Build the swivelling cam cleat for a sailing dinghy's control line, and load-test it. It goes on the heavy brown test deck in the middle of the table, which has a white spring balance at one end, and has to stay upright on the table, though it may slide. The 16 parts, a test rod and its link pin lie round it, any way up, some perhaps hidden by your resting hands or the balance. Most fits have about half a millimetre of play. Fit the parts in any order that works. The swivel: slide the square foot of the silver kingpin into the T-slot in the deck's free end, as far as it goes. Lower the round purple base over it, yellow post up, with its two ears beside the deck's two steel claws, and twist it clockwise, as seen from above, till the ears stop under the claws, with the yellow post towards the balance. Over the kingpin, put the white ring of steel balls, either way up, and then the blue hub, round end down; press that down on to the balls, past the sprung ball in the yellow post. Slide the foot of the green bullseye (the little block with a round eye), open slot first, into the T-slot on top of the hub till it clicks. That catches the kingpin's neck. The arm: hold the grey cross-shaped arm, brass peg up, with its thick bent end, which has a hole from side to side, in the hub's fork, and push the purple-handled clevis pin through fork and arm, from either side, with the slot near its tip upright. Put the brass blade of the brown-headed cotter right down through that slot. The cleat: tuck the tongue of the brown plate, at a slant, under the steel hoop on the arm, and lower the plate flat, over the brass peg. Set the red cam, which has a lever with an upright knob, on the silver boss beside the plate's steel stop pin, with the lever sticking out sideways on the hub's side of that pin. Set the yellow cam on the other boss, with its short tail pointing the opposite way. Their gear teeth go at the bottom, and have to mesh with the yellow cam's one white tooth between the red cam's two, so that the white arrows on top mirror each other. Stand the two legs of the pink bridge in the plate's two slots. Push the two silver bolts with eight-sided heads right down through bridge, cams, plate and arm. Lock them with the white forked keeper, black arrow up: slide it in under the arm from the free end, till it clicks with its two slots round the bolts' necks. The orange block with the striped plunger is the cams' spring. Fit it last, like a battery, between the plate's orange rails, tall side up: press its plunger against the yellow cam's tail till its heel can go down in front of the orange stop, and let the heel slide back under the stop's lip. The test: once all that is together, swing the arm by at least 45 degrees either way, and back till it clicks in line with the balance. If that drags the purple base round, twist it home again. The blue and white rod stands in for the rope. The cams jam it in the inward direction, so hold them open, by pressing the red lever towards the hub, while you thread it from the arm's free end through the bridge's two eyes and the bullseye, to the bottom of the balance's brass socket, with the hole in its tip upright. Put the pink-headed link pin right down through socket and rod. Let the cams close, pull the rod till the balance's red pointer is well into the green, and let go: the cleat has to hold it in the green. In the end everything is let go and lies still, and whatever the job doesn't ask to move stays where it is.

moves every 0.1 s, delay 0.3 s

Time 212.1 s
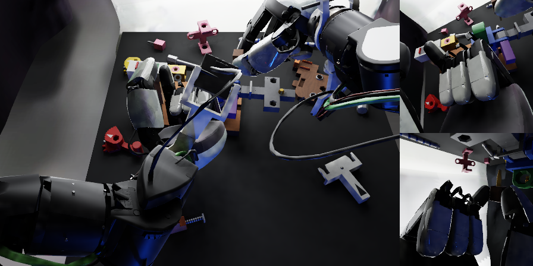C555 R510587344409536519478497402015 L480580332437488577545575548018

R498501499
R498501499
R498501499
R498501499
hold
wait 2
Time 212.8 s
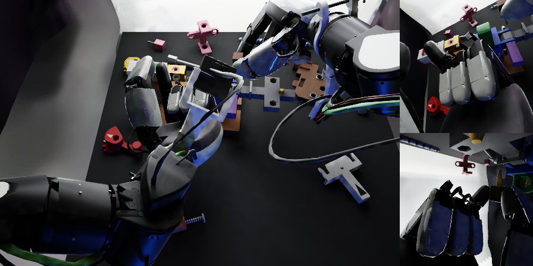C555 R510588344409536519478496403015 L480580333436485576543575551018

hold
R500503500502499502490
R499505500504498503490
R501506499
R501504499
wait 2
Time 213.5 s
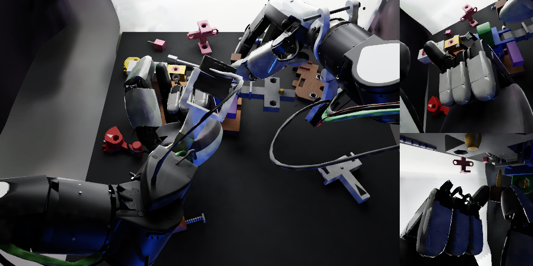C555 R510590344407532518480498402015 L480580333436485576543575551018

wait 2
R501499501
R503499502501500501490
R503499502
R503501501
R502501501
hold
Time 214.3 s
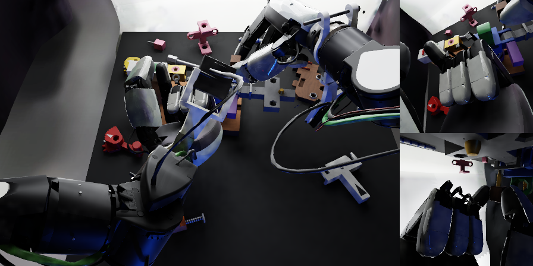C555 R510589344407531518480499402015 L480580333436485576543575551018

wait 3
R499501499501499500490
R497502498
R498503498
R499503499
R499502500
hold
